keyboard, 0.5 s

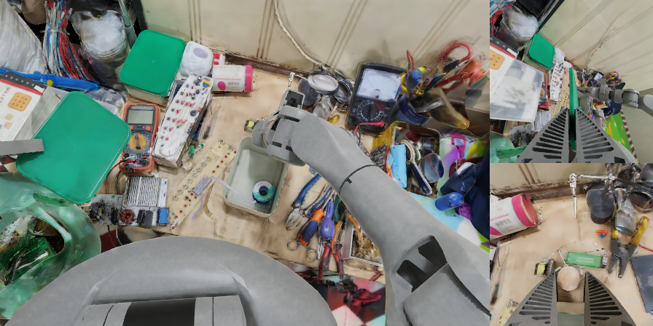R 119 808 373, 2 91 41, 95 11 -29, 50. L -307 544 221, 75 53 39, 63 -75 -20, 9. Camera 835, 7 94 35, 100 -7 0

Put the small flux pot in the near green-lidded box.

R> w1 x21 L> x9
